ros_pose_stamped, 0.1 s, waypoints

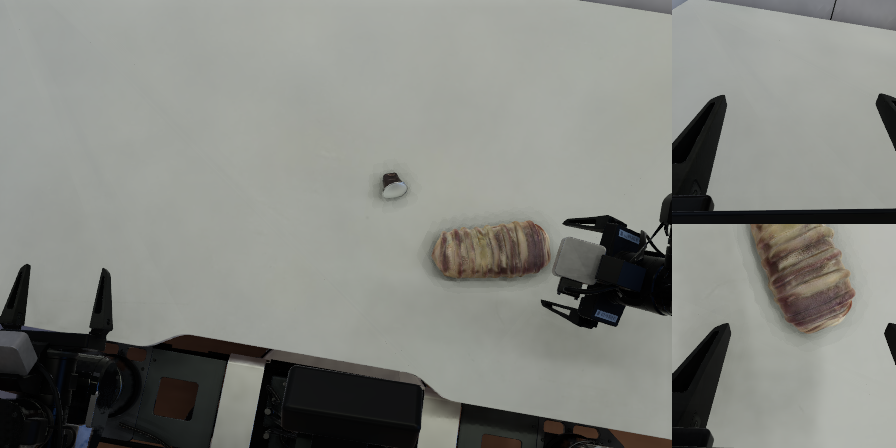R 240 -234 99, 21 52 -83, 98 -13 16, 97. L 121 348 110, 99 10 -5, 11 -99 12, 97. Camera 74 14 914, 20 3 -98, 17 -99 0
right_pose: {position: {x: 0.2404, y: -0.2345, z: 0.0990}, orientation: {x: -0.704, y: -0.647, z: -0.264, w: 0.126}}
right_gripper: {position: 0.0972}
left_pose: {position: {x: 0.1215, y: 0.3479, z: 0.1104}, orientation: {x: 0.720, y: 0.081, z: 0.689, w: 0.008}}
left_gripper: {position: 0.0972}

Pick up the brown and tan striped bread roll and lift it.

right_pose: {position: {x: 0.2503, y: -0.2247, z: 0.0869}, orientation: {x: -0.665, y: -0.683, z: -0.237, w: 0.187}}
